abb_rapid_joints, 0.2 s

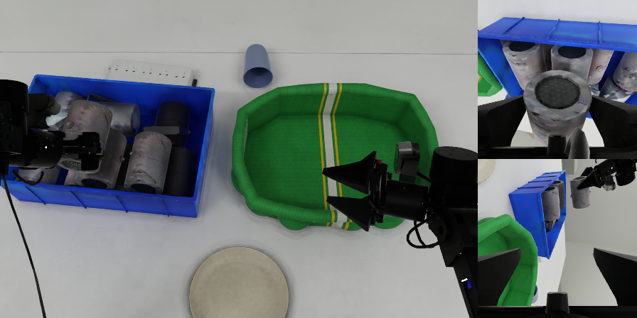R joints -2 71 62 -30 -66 53, 289 -149 217, 32 92 -24, 8 22 97, 88. L joints 7 93 102 -75 17 6, 359 283 200, 44 -26 -86, 13 97 -23, 76. Camera -33 -5 862, 50 1 -86, 1 -100 -1
T_ROB_R: MoveAbsJ [-1.9,71.1,61.6,-30.3,-66.1,52.7], vmax, fine, tool0;
T_ROB_R: g_MoveTo 87.8;
T_ROB_L: MoveAbsJ [6.8,92.6,101.9,-74.8,17.1,5.6], vmax, fine, tool0;
T_ROB_L: g_MoveTo 75.5;

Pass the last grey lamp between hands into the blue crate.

T_ROB_R: MoveAbsJ [-3.5,70.4,60.7,-34.8,-66.9,49.1], vmax, fine, tool0;
T_ROB_L: MoveAbsJ [9.9,94.4,102.4,-74.0,13.8,10.7], vmax, fine, tool0;
T_ROB_L: g_MoveTo 35.0;
